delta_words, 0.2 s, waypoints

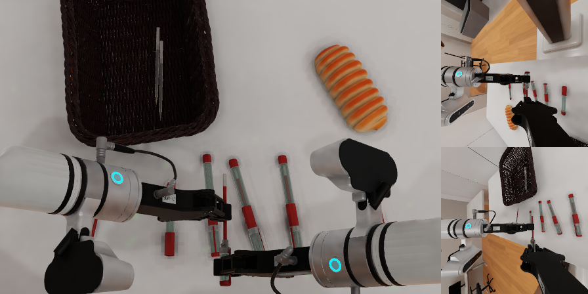R -1 709 64, -71 70 1, 70 71 0, 13. L -9 709 129, 71 70 0, -70 71 -1, 3. Camera 848, -1 96 28, 100 1 0

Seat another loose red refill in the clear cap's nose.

R right 0 tipaway 0 close 13 L near 1 tipaway 0 open 20
